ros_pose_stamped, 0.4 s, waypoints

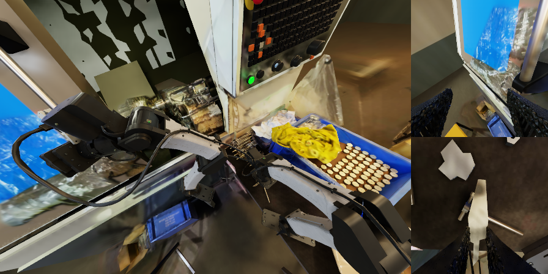R 158 -105 54, 9 -12 -99, -59 -81 4, 23. L -94 424 531, -38 91 -19, 88 29 -37, 76. Camera -81 -3 733, 50 36 -79, 36 -91 -18
right_pose: {position: {x: 0.1578, y: -0.1050, z: 0.0544}, orientation: {x: 0.949, y: -0.306, z: 0.064, w: 0.044}}
right_gripper: {position: 0.0233}
left_pose: {position: {x: -0.0935, y: 0.4237, z: 0.5309}, orientation: {x: -0.544, y: -0.545, z: -0.245, w: 0.589}}
left_gripper: {position: 0.0757}

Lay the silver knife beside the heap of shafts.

right_pose: {position: {x: 0.1714, y: -0.0222, z: 0.0611}, orientation: {x: 0.997, y: 0.015, z: 0.082, w: 0.001}}
right_gripper: {position: 0.0184}
left_pose: {position: {x: -0.0937, y: 0.4234, z: 0.5312}, orientation: {x: -0.542, y: -0.544, z: -0.250, w: 0.590}}
left_gripper: {position: 0.0761}
